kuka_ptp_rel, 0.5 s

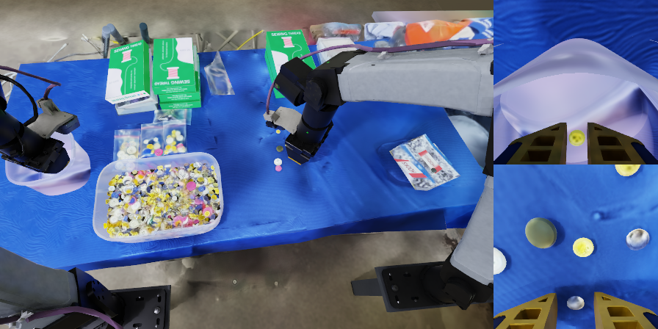R joints 35 119 81 -53 -1 -15, 308 -95 12, -1 0 -100, 76 -65 -1, 21. L joints 27 105 67 -50 3 50, 295 449 37, 6 -3 -100, -40 -92 1, 10. Camera 16 84 552, 44 -7 -89, -8 -100 4

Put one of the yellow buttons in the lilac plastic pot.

R: PTP_REL {A1 0.05, A2 -0.09, A3 -0.14, A4 0.05, A5 0.00, A6 0.05}
R: GRIP(21.7)
L: PTP_REL {A1 -0.10, A2 -0.03, A3 -0.11, A4 0.08, A5 0.06, A6 0.02}
L: GRIP(0.6)
